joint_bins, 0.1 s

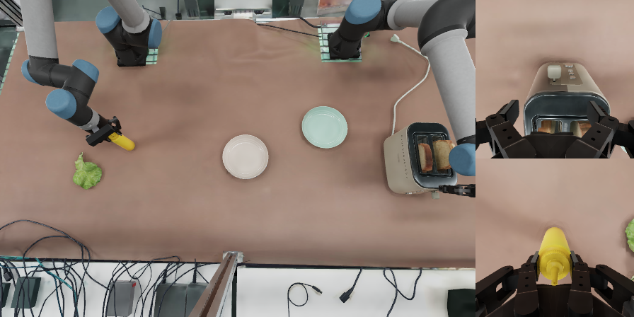R joints -193 -84 119 -126 -90 -51, 484 -502 142, 0 0 -100, 62 -79 0, 34. L joints -176 -44 44 -78 -88 7, 732 726 227, -20 2 -98, -6 -100 0, 85. Camera 824 43 1046, -25 -4 -97, 1 100 -4

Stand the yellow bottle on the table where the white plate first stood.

128 127 126 133 128 128 60 128 128 128 128 128 128 255
